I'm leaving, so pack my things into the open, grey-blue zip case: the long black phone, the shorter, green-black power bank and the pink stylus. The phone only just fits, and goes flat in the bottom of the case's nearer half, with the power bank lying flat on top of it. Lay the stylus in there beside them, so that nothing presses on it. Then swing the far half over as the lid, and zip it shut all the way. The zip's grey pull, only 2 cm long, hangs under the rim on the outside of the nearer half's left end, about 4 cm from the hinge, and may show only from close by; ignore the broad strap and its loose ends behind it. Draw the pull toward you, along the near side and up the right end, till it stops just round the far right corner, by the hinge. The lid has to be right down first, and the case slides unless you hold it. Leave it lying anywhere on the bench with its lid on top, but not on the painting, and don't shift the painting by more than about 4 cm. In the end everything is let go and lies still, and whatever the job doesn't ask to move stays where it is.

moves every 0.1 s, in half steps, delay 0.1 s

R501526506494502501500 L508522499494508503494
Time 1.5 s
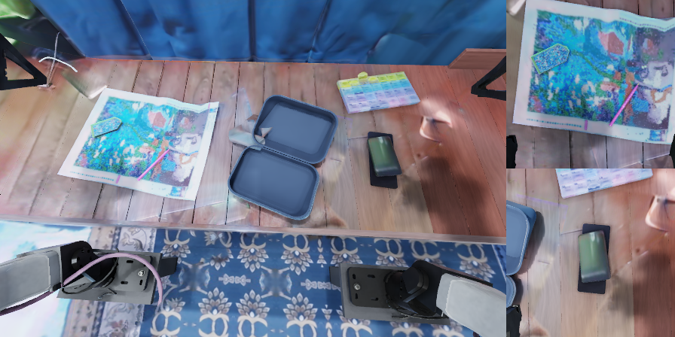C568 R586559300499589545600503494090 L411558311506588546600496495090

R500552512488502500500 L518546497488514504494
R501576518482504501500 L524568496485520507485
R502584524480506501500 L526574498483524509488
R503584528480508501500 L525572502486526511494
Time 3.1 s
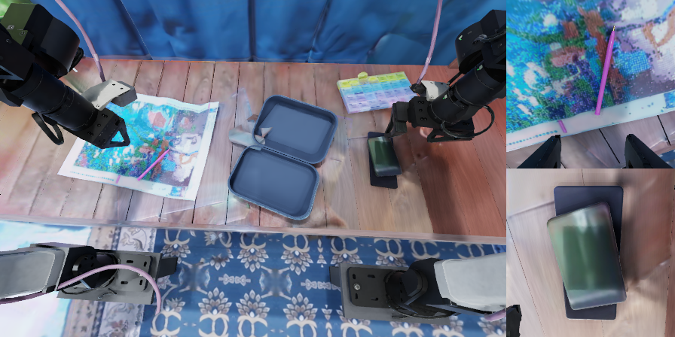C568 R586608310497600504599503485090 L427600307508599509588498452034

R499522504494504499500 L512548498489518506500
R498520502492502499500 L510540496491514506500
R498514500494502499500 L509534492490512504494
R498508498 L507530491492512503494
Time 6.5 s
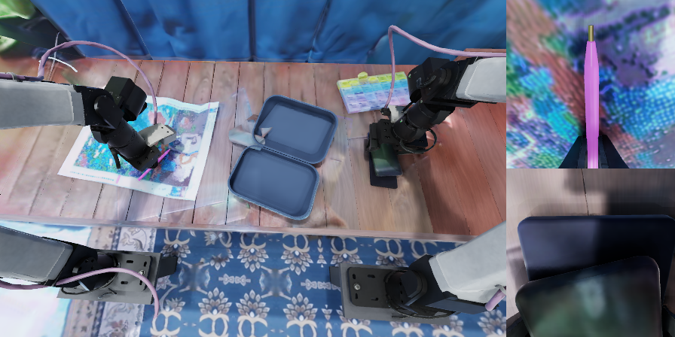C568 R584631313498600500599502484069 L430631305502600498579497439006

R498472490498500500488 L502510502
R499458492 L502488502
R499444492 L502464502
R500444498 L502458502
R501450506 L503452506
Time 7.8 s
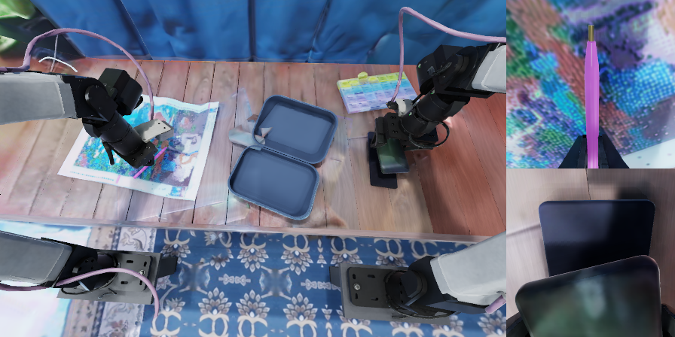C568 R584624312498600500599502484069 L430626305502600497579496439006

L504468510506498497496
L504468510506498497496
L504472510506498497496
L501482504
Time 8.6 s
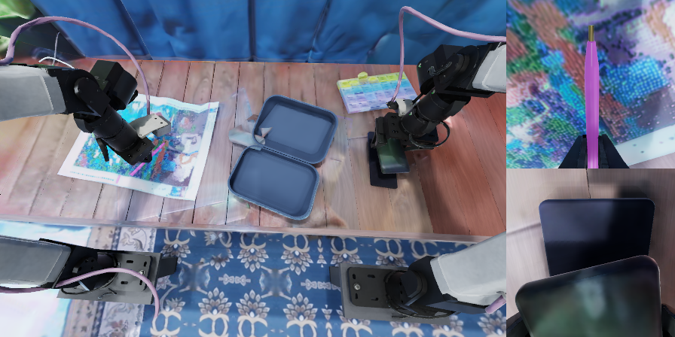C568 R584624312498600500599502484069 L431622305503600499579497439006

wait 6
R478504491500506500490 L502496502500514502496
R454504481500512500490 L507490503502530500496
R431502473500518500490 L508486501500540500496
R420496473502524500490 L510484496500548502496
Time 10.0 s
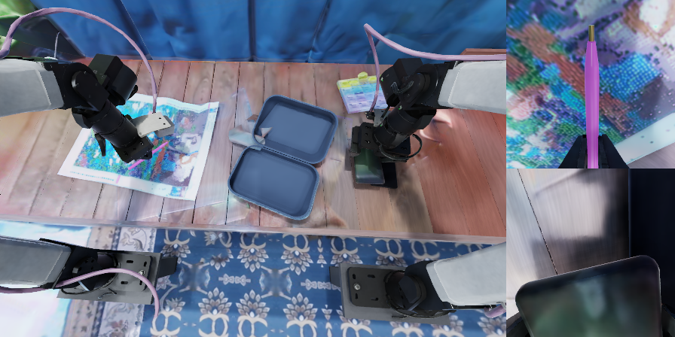C568 R568625305499600499597501474069 L431620306503600499564497423006

R458514489502522502490 L511482492500546502496
R475526498502520502490 L511480492500550502496
R488536502502514502490 L513478492500556502496
R494542503502510502490 L513478494498560502496
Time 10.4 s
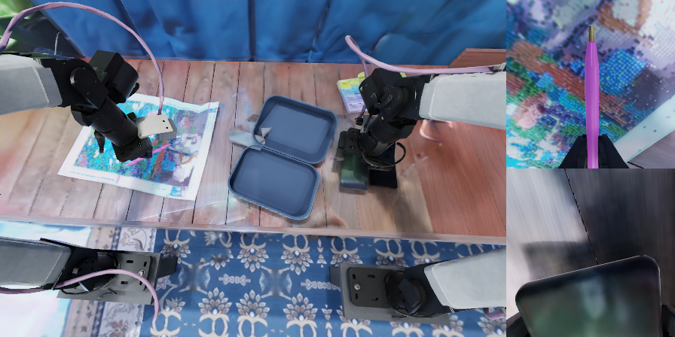C568 R561627303499600500594501467069 L433617306503600498547497412006

R496536503 L513478492498562502496
R498526502 L513478490498562502496
R498516502498502500514 L512480488498562502496
R498512502498502500509 L513478490498562502496
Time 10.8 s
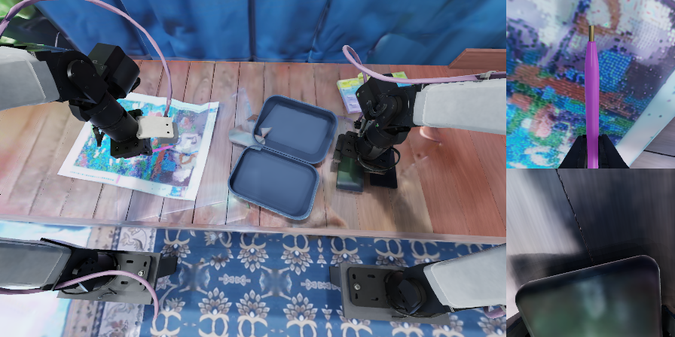C568 R560630303499600502593502464070 L434614306503600498523497403006

R500484500496500501506 L513478490498562502496
R500456500 L513478490498562502496
R507428503496496501500 L510480488496556503496
R513406504498492500500 L508482489496552503496
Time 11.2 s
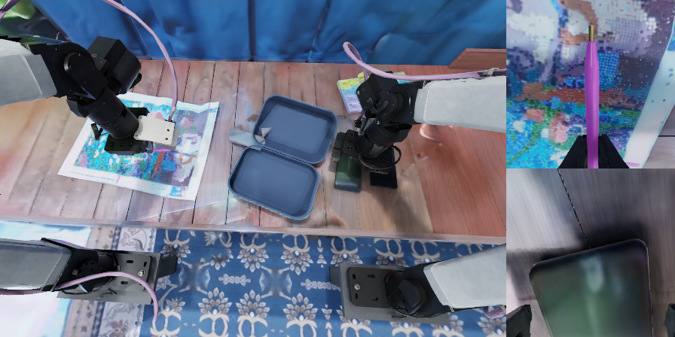C568 R560628303499600501593501464077 L435611306502600498497498400006

R518400501498488500500 L508484489496548503496
R517428493494488501500 L506490487496536503496
R535440492492486499506 L506490487498534502496
R550446496490484500506 L506490489498532502496
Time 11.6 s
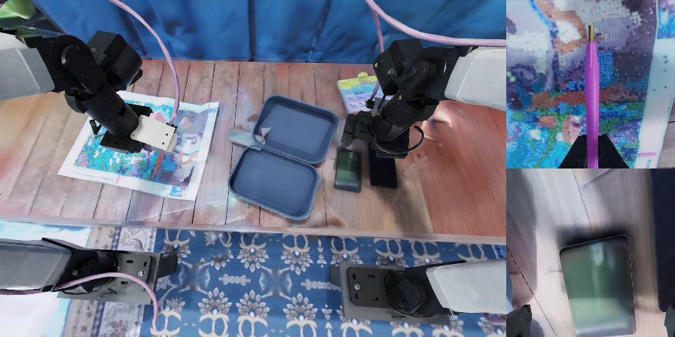C568 R562614306498600504595503468078 L436610306502600497479497402006

R562436506494482499500 L507486491498536502496
R545450505496484501500 L507488491498528502496
R547476504494482501500 L505492491498520502496
R551498504492482501500 L502496488496514503496
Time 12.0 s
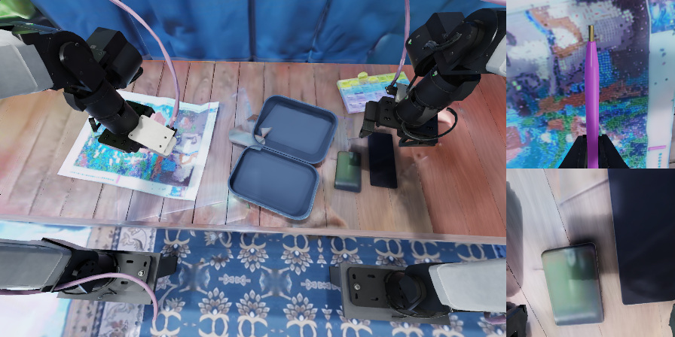C568 R570606308499600503596502472083 L436608307502600497468498405006

R555506511494482501500 L500496488498510502496
R551512516496484501500 L500496490498510502496
R538514512496484501500 L500496490498508502496
R528516512496486501500 L501498492498506502496
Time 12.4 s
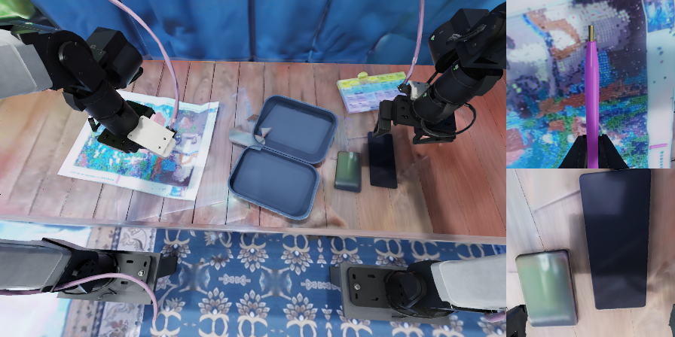C568 R578607309499600501597502477083 L437608306501600497465497406006

R522518513498488500500 L499500494
R518520513500490500500 L497500496
R516518514500492500500
R518520511500494500500
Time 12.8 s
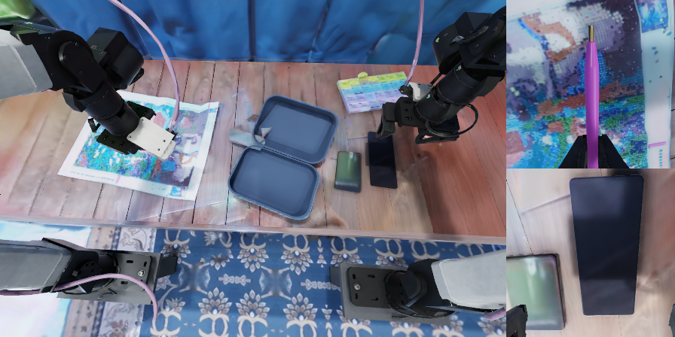C568 R581608310499600501598502481083 L437608305501600496463497407006

R518524509
R518524509
R513520506
R509516503
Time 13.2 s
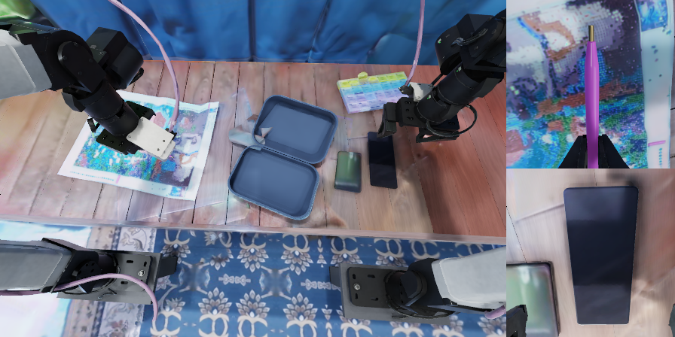C568 R583610311499600501598502483083 L436607305500600496463497407006

R506514501
R506514499
R506514499
R506514499
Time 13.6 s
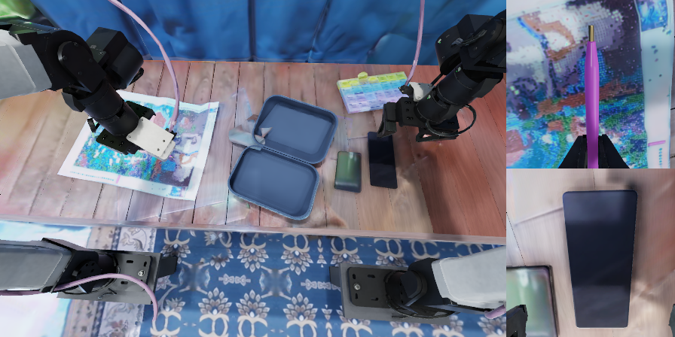C568 R583610312499600502599502483083 L436607305500600496463497407006

R506512497
R504506497
hold
hold
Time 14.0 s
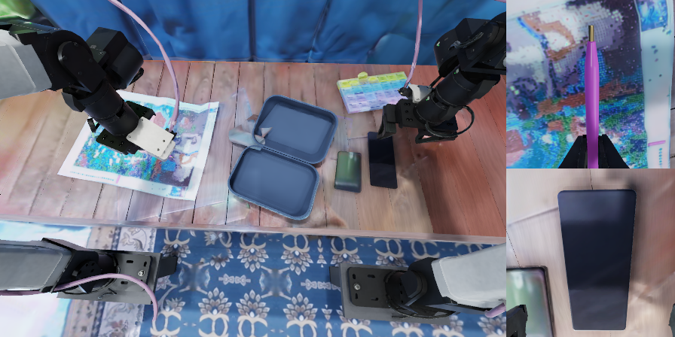C568 R584612312498600500599502484083 L436607305500600496463497407006

hold
R500520500
R502540500
R502566502
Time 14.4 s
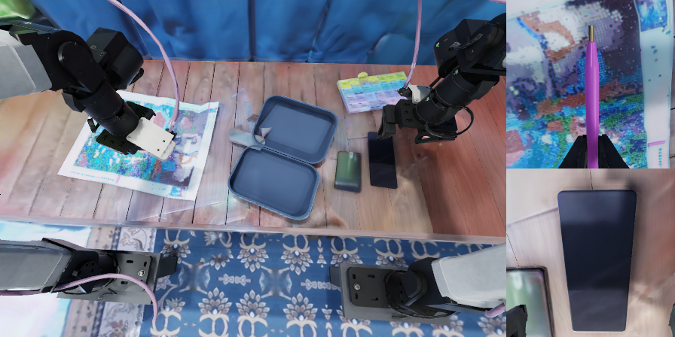C568 R584613311498600500599502484083 L436608305500600496463497407006

R503580508
R504560513
R503550518506498499500
R503544520508498499500
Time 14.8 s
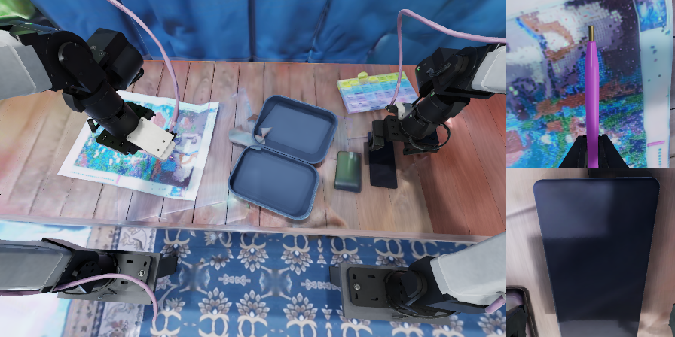C568 R584624310498600497599502484083 L436608305500600496463496407006

R503542516506500499500
R501542508
R502524510
R502510510
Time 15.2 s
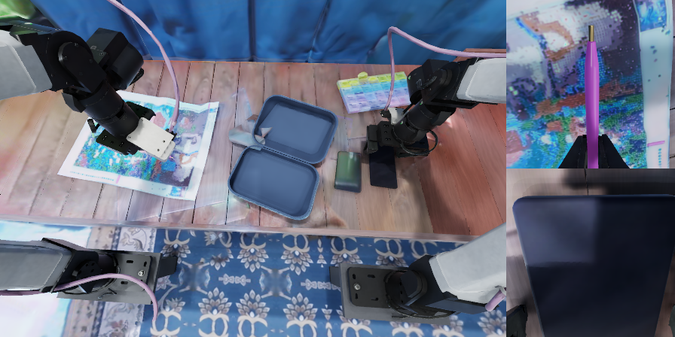C568 R584631311498600498599502484083 L436608305500600496463496407006

R501508506504500499473
R501510506504500499473
R503508504502500500485
R502508502502500500491
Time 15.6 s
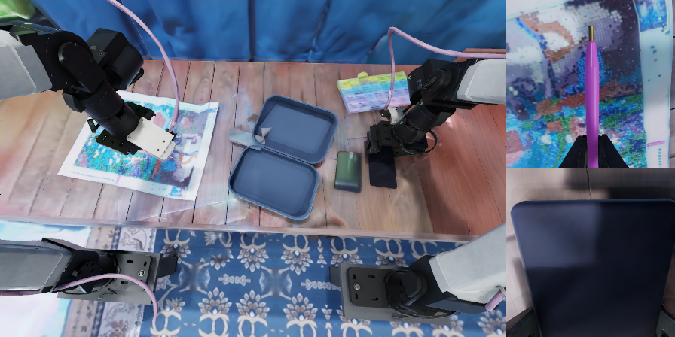C568 R584631311497600499599502484065 L436608305500600496463496407006

R500482502502498500491
R500454500502496500491
R489416498502480500490
R479378497504466499490
R459364497506454499490
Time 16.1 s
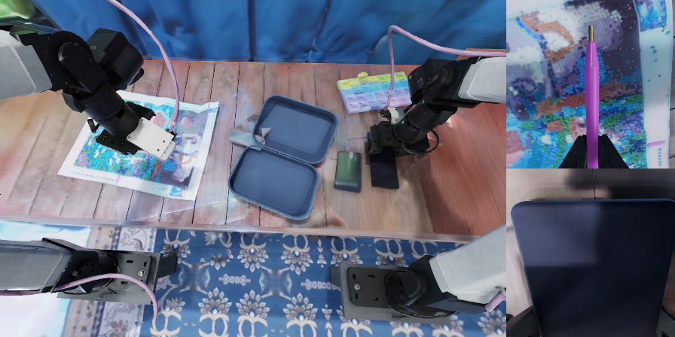C568 R584628310497600497599503488065 L436608305500600496463496407006

R442372491506448499490
R420410473500448500490
R415440461496450501490
R434458466496462501490
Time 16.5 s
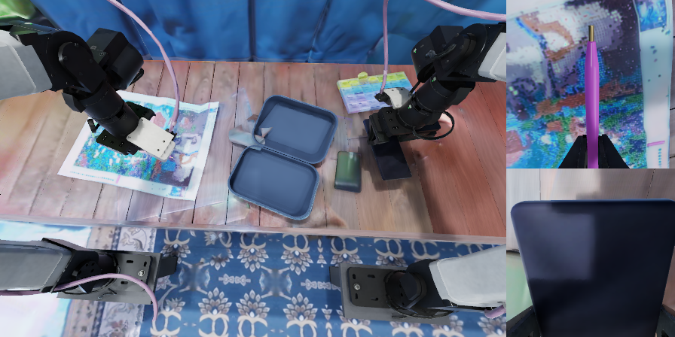C568 R576613310498600501599502513065 L436608305500600496463496407006

R434468468498466500490
R428476467500468500490
R426480468500468500490
R418478469502466502490
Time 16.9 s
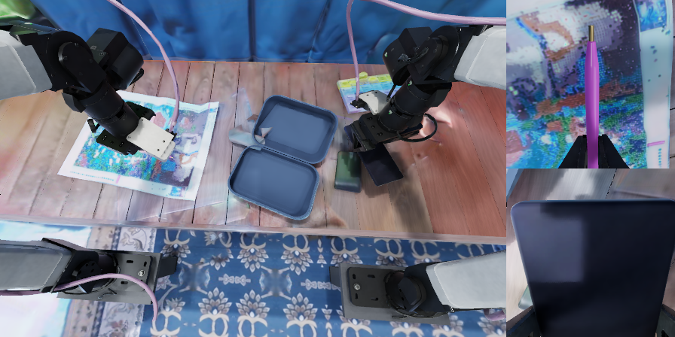C568 R565612306499600498595502532065 L436608305500600496463496407006

R418478471502466502490
R424478472505468503490
R420478473505468503490
R419480475505468503490
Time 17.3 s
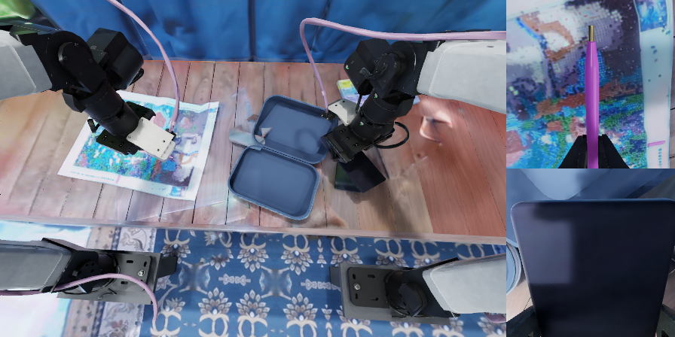C568 R553613302500600496587502549065 L436608305500600496463496407006

R421480479505468503490
R419480479505468503490
R417482479505468503490
R418482483505468505490
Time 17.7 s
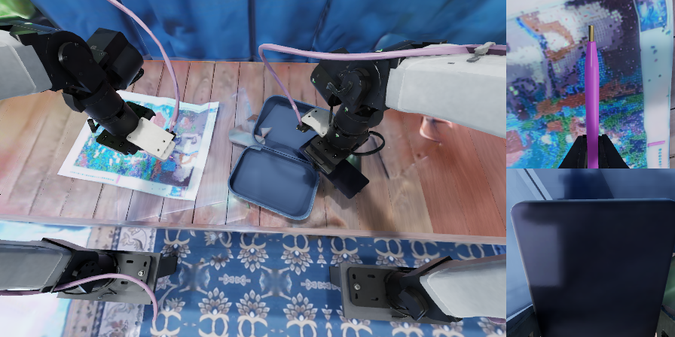C568 R541613297500600496577502564065 L436608305500600496463496407006

R415484486505468505490
R411486488503466506490
R415486490503468504490
R417486487503470504490
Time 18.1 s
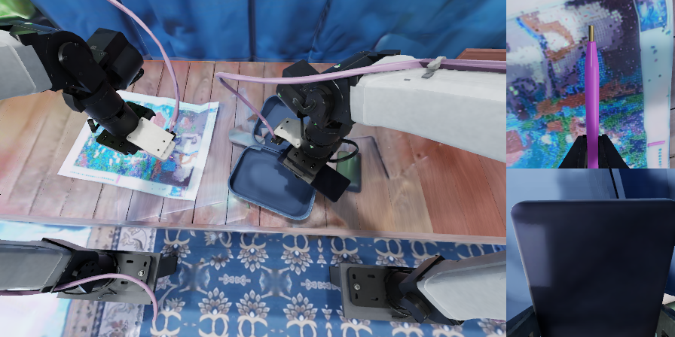C568 R529613294501600497564502577065 L436608305500600496463496407006

R427484488503472504490
R435484486503476504490
R445484489501478504490
R458484491501484504490
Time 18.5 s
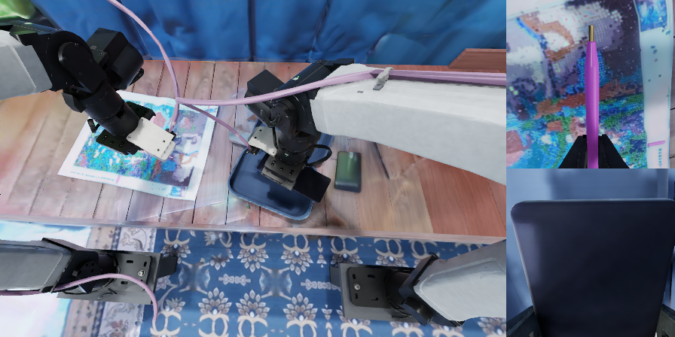C568 R518614292500600498551502586065 L436608305500600496463496407006

R464482494501486504490
R468482493500488502490
R468482493500490502490
R470482493500490502490
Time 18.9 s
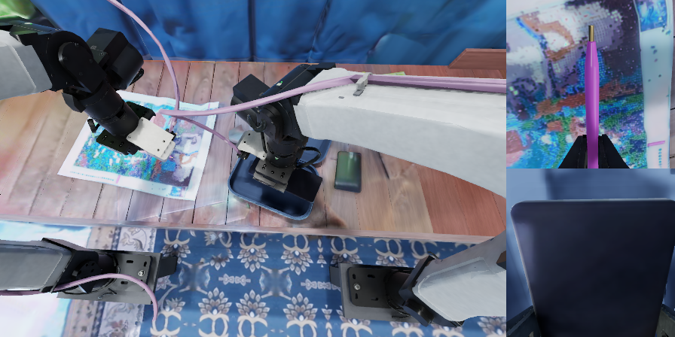C568 R514614291500600498546502589065 L436608305500600496463496407006

R474482490500490502490
R476482492500490502490
R476482492498492502490
R481482495498494502490
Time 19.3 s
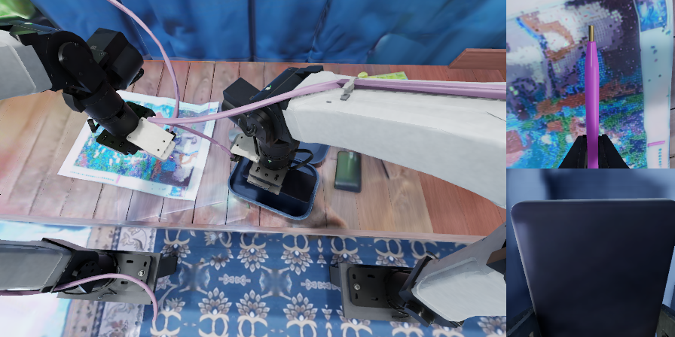C568 R511615291500600498542502591065 L436608305500600496463496407006

R487482496
R491482495
R493480495
R493480495
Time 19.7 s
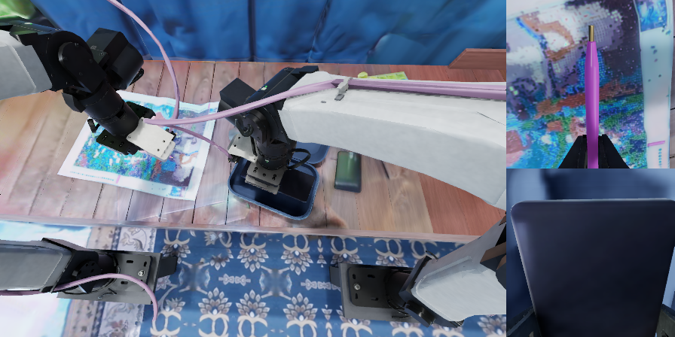C568 R510615291500600498541502591065 L436608305500600496463496407006

R493480495
R491484495
R495488495
R497492496
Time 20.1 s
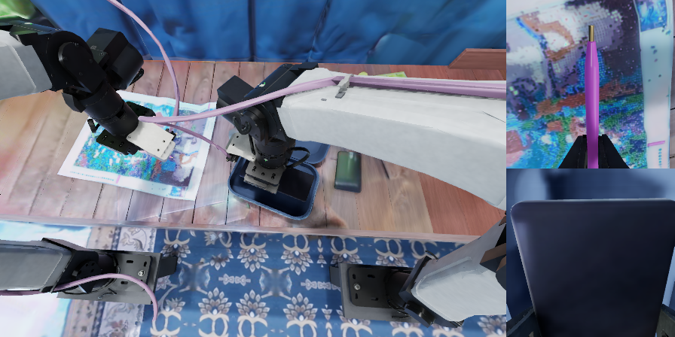C568 R509613291500600498540502592065 L436608305500600496463497407006

R500494498
R498494498
R496496501
R496496501
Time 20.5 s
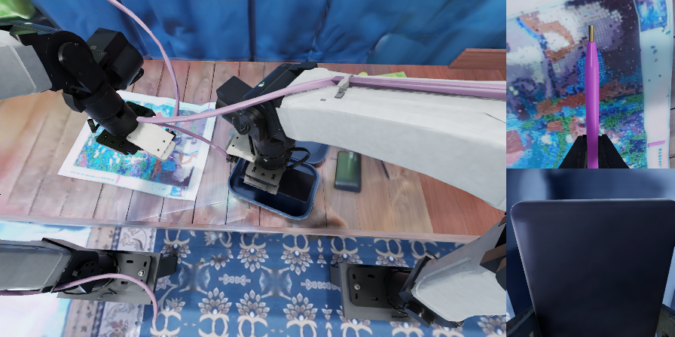C568 R510613290501600497540502592065 L436608305500600496463497407006

R496496501
R498496502
R498496502
R498496502
R498496502
R498496502
R498524502
R498552502
R500582500
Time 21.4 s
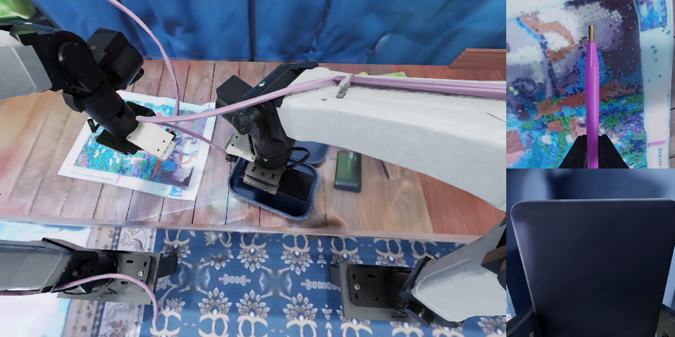C568 R509613290499600498540502592065 L436608305500600496463497407006

R504604497
R502586498
R502578500
R500564500
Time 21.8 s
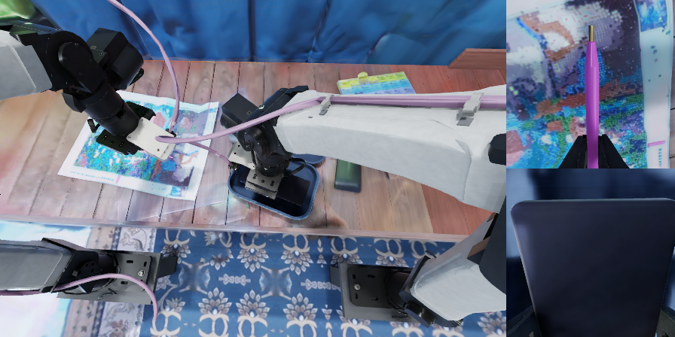C568 R509623290498600499540502592065 L436608305500600496463497407006

R504554497
R509548492497500494490
R511538490495500493514
R511534490495500493512
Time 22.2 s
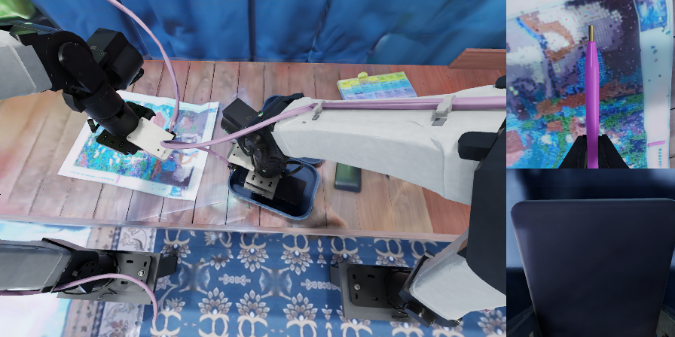C568 R508626291497600500540501592067 L436608305500600496463497407006

R514506489495502493509
R514478489495506493500
R523448492495522493500
R528422497497536494500
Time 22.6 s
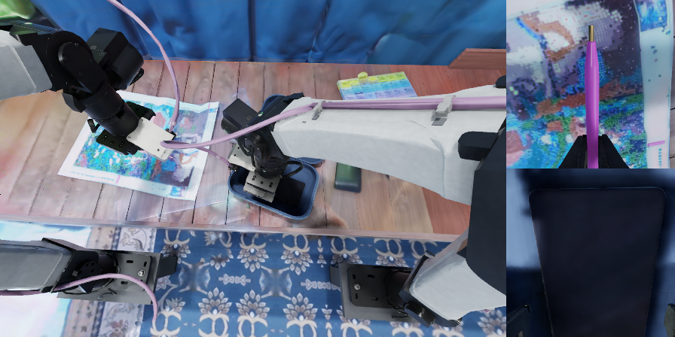C568 R509625291498600499541502591077 L436608305500600496463497407006

R526436498497532496500
R538442496497540496505
R552452497495546493505
R569456501493554493500
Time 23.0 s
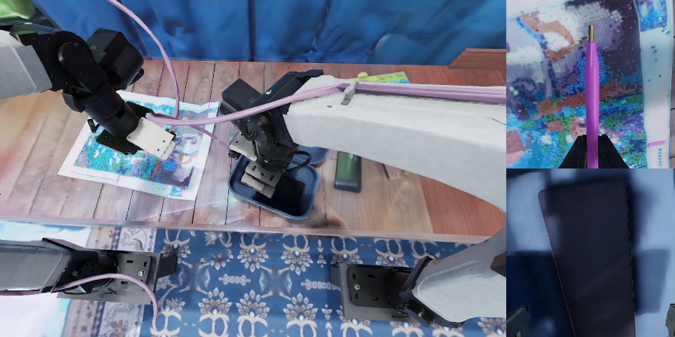C568 R510614291497600500553501585080 L436608305500600496463497407006

R576456506495558495500
R584464506497560496500 L526502498
R590476503495558495500 L552502497
R587492498493552495500 L579504497
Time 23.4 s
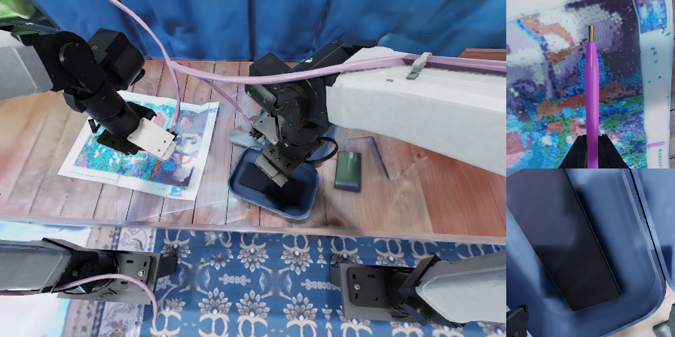C568 R519606293496600502574502567081 L438608305500600496462497408006

R580500495493546493500 L589504501
R574504494493542495500 L592504507500494500496
R570502496495540495500 L590502507500492500496
R571502498495540497500 L590502505500490500496
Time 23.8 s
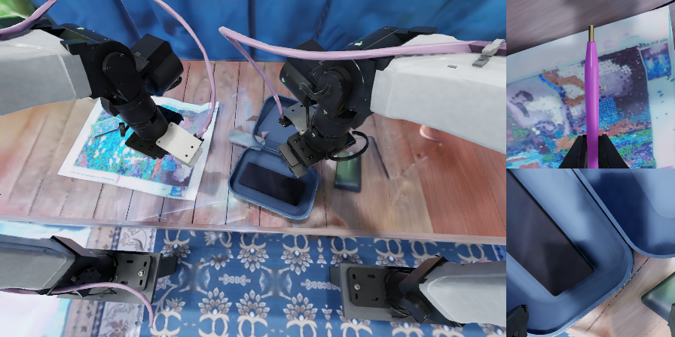C568 R530605294497600501588502548081 L452608303500600496458496409006

R569500499495538497500 L590504503500490500496
R550504494495528497500 L561504502498490500496
R547504492493528497500 L561504500498490500496
R552506493493530497500 L567504499498490500496
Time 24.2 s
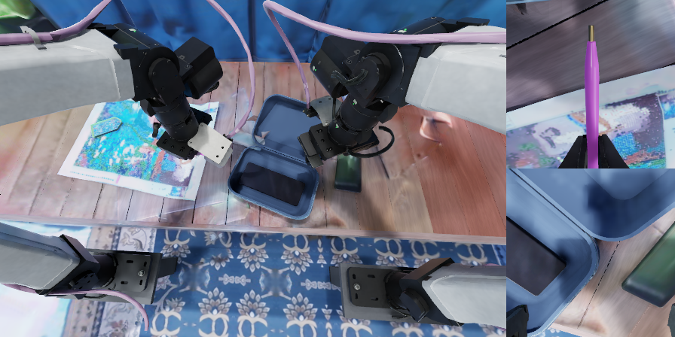C568 R538603296497600502595502532081 L466609303500600497459497409006

R562506494493534497500 L585504500498492500496
R552506493495528495500 L565504499
R547510492495526497500 L562506498496494503496
R547514492493530497500 L564506495496494503496
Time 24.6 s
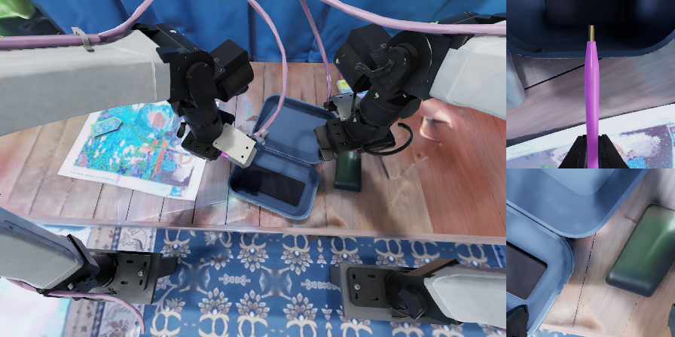C568 R545603297497600502598503519081 L477609303501600498459498409006

R556518493493534497500 L583506498496494503496
R544514497495528497500 L562508494
R540520495497526496500 L560508494496494503496
R538526498497530496500 L562508494497494505496
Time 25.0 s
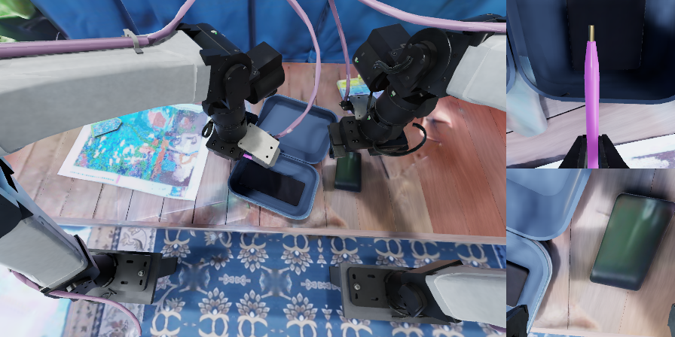C568 R551604298498600501600502505081 L489609303501600498459498409006

R547532500497534496500 L581508499498494502496
R539524502500528498500 L562510494498496502496
R531530501500526498500 L559512490497496505496
R526534500500524498500 L560512492495494507496
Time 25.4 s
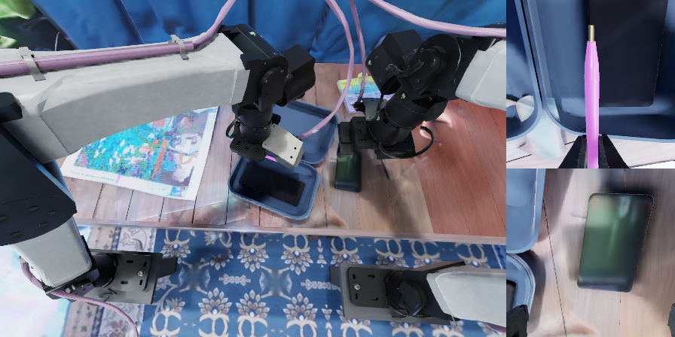C568 R556607298498600500600502492081 L500609302502600498460499409006

R531540501500528498500 L579512499497494505496
R525532502500522498500 L568540493497494505496
R516524501498514498500 L548564486495496507496
R508518499497508496500 L518586489495496507496
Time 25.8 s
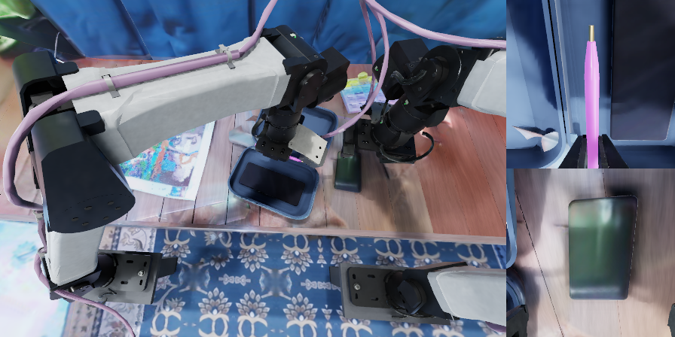C568 R559610299498600502598503482081 L512611302502600498460499408006

R508516497495506497500 L510594500497496505496
R507516495495506497500 L507586503
R507516495495504497500 L509578505
R507516493495504497500 L509568507
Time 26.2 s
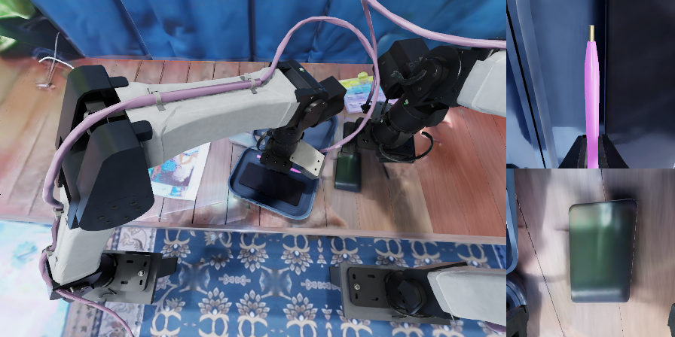C568 R559610299498600502598503480081 L513622301499600496461496408006

R505512493 L509560507
R506508497 L507544505
R504502499 L505534503
L502526502500498500514
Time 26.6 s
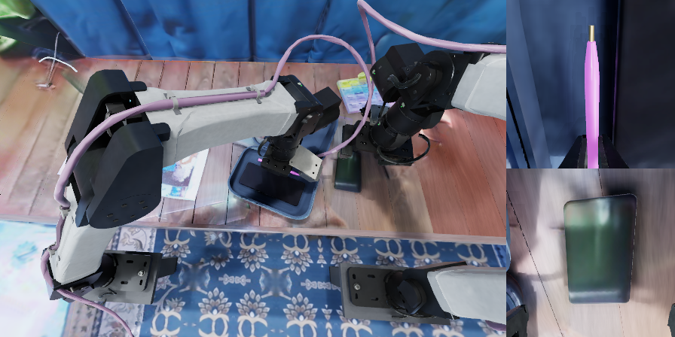C568 R559612298498600500598502479081 L514628301500600497461497408006

L500524500498498502514
L496498501496498503511
L496470501
L490442502485502496500
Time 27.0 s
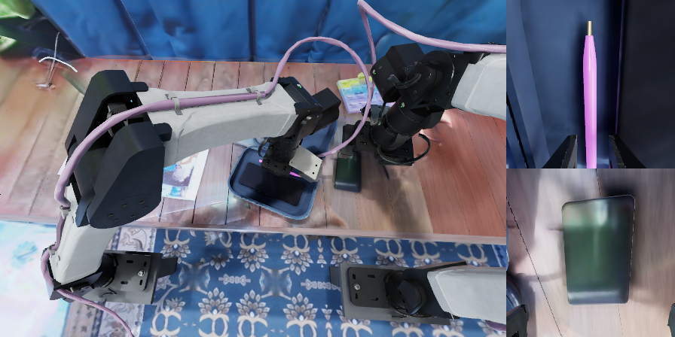C568 R559612298498600500598502479081 L514628301501600497461497408018

L486420502476508492500
L480422503474508490500
L461422507471512485505
L445424501466516481505
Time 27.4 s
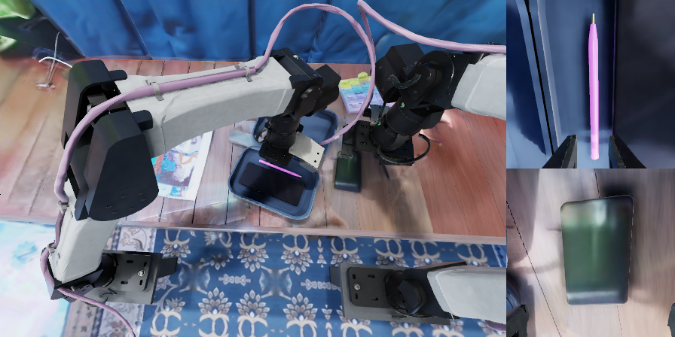C568 R559612298499600500598501479081 L513619303504599488460491409019

L457436495473516482500
L449438498476516476500
L441446500474516468500
L451456496479516473500
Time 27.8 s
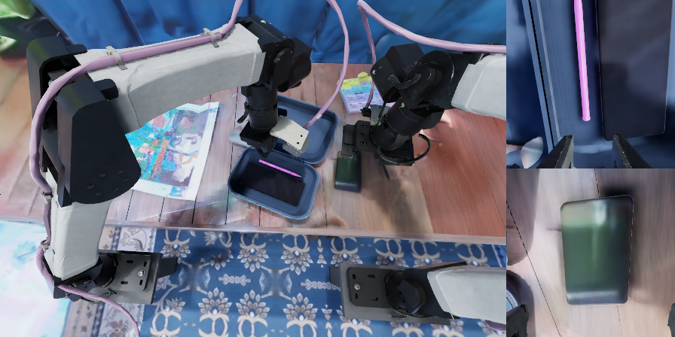C568 R559612298499600500598501479081 L504613305511596474456482412022

L446460507480514467500
L443466511482514462500
L450470502484514466500
L447474513485512460500
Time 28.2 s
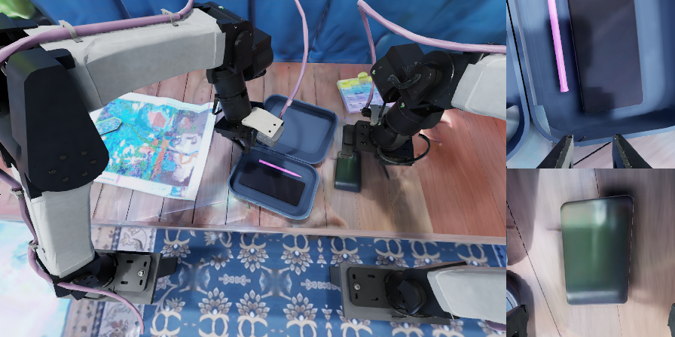C568 R559612298499600500598501479081 L493611307521590463451477416022

L448478515486512454500
L451494512485512448500
L456508515489510445500
L481502509494510454500
